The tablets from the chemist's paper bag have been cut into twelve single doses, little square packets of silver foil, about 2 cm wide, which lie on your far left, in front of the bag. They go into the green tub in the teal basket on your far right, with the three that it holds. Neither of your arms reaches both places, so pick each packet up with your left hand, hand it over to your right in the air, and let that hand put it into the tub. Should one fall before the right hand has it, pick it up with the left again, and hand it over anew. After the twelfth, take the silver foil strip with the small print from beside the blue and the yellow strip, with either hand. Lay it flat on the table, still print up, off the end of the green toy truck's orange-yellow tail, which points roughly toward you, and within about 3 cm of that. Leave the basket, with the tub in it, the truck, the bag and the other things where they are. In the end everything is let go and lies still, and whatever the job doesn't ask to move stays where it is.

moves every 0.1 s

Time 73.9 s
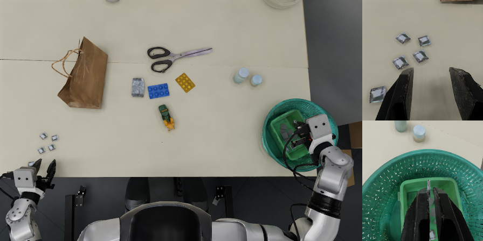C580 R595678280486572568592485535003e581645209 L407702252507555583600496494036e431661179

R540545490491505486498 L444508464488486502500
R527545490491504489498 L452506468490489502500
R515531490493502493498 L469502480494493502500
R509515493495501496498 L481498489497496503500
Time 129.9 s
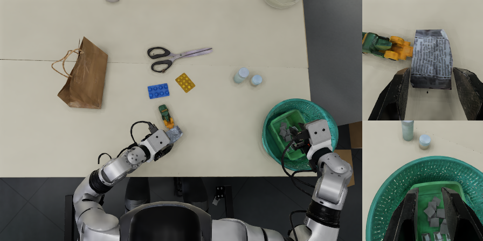C580 R591674278483567572593486535021e581646204 L503706269561568540557498418044e445685226

L516518490503502496490
L507514500503500498490
L504508504503500498490
L503503505503500498490
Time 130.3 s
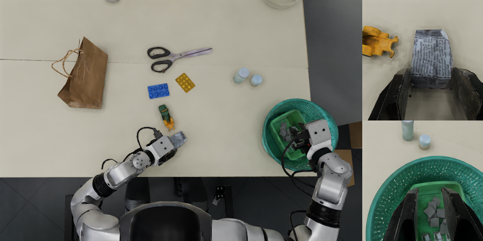C580 R591674278483567572593486535021e581646204 L505712267562567540555498417044e444685223

L502501504502499498490
L501500504502499498490
L500500503
L500500503
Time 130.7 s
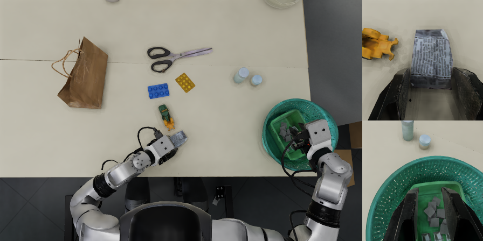C580 R591674278483567572593486535021e581646204 L506713267563566541555499417044e443685223

L499500502
hold
hold
hold
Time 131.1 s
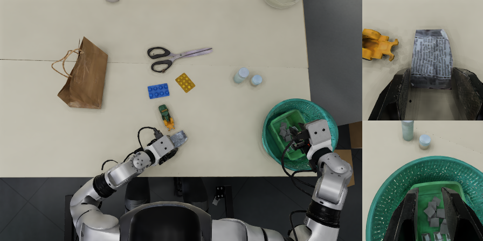C580 R591674278483567572593486535021e581646204 L506713267563565541556499417044e443685223

hold
hold
hold
L499500501500499500514
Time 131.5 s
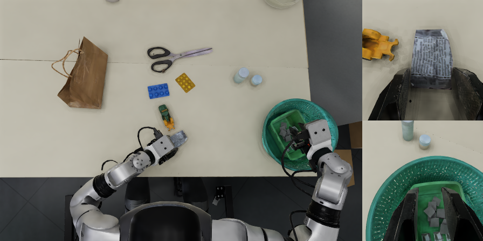C580 R591674278483567572593486535021e581646204 L506713267564565541555498417045e443685223

L499500501500499500511
L499500501500500500507
hold
hold
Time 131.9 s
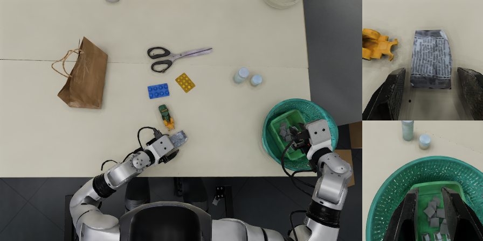C580 R591674278483567572593486535021e581646204 L506712267564565541555498417054e443685223

hold
L500496501
L500492501
L499483500
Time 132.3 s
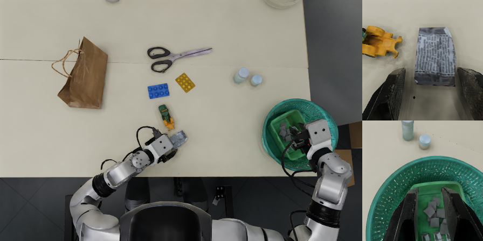C580 R591674278483567572593486535021e581646204 L504712268562567541556499417054e443685223

L502474498
L499463495505501493500
L493459491508501488500
L487461488511501485500
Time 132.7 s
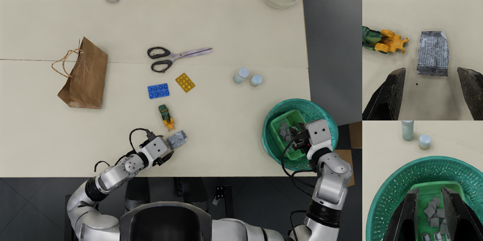C580 R591674278483567572593486535021e581646204 L500704265564564543557498418054e440684220

L487462488513502482500
L490465490513502483500
L492468493513501486500
L499474499511501490500
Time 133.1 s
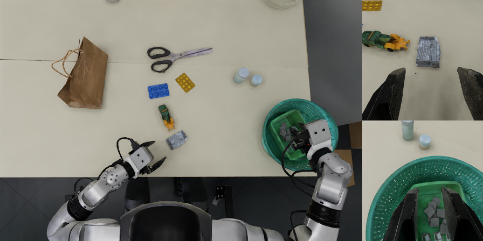C580 R591674278483567572593486535021e581646204 L495698260572551548557497418054e432679207

L502482501508502494500e494493496
L505488502505502496500e496496503
L504492500502502497500
L506494499501501497500
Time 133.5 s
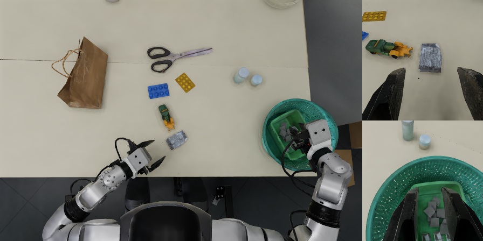C580 R591674278483567572593486535021e581646204 L495695261574546550557499417054e430677206

L504494499501501497500
L504495499
L503496499
L502498499
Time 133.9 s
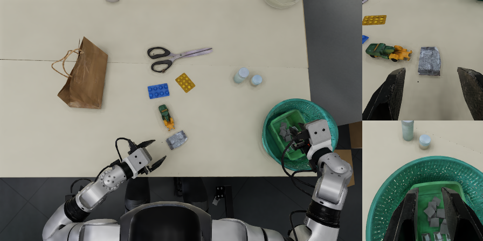C580 R591674278483567572593486535021e581646204 L495694261574544550556499417054e430677206

hold
hold
hold
hold
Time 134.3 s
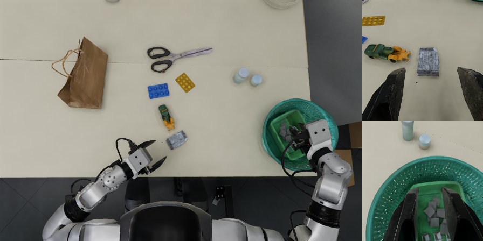C580 R591674278483567572593486535021e581646204 L496693261575543550556499417054e430677206

hold
hold
hold
hold
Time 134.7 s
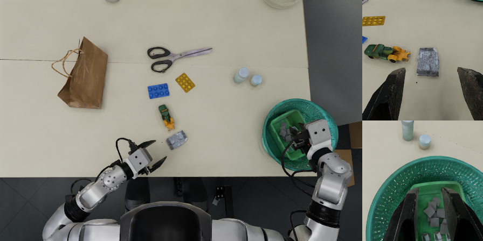C580 R591674278483567572593486535021e581646204 L496693261575543550556499417054e430677206

hold
hold
hold
hold
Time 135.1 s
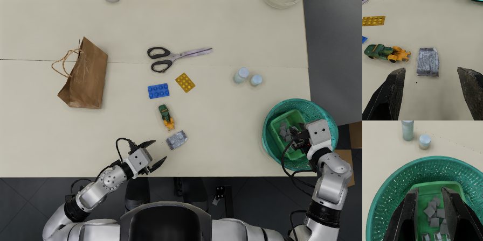C580 R591674278483567572593486535021e581646204 L496693261575543550556499417054e430677206

done
